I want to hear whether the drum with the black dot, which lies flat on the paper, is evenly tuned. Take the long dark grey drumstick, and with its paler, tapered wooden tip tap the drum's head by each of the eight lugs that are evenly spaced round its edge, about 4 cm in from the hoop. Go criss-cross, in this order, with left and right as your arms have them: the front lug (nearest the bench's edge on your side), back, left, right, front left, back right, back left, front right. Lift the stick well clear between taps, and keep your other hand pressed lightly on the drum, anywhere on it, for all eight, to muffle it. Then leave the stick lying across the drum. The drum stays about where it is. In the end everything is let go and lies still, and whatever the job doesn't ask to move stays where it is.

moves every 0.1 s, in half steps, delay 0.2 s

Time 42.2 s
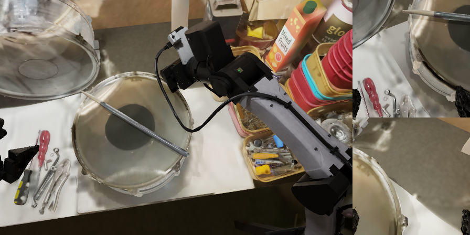C568 R497633341452569554577504563094 L408624285531571563591499458093

R510476497 L494516499
R512476497 L494516499
R512478497 L494516499
R513478495 L494512499
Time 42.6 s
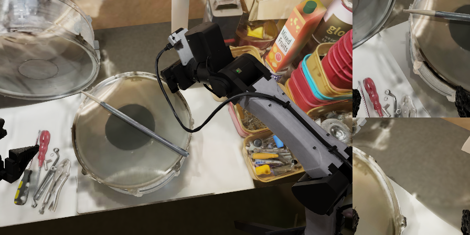C568 R497633341452569554577504563094 L408625285531571563591499458093

R513478495 L494512499
R513480495 L494508499
R513478495 L494506499
R513478495 L494508499
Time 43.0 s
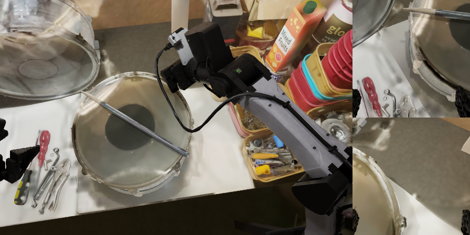C568 R497633342452568555577504563094 L408625285531572563591498458093

R513478495 L494508499
R513478495 L496508500
R513478495 L496508500
R513478495 L496508500
R513478495 L496508500
R513478495 L496508500
R513478495 L496506498
R513478495
R513478495
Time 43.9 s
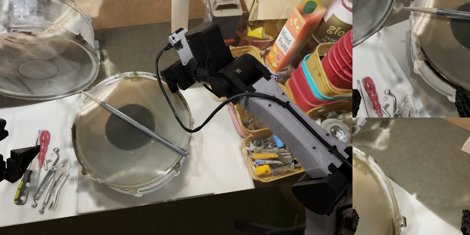C568 R497634342452569554577504563094 L408627285531572563591498458093

R512476497
R510474497
R510474497
R510474497
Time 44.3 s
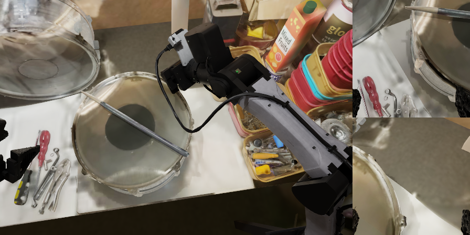C568 R497634341452569554577504563094 L407627285530571563591498459093

R510472497
R510474497
R510472497
R510474497
R510472497
R510472497
R510474497
R510474497
R510474497
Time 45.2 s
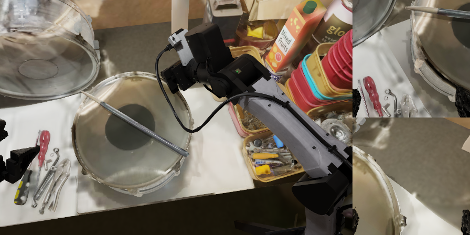C568 R497634341452569554577504563094 L407626285530571563591498459093

done
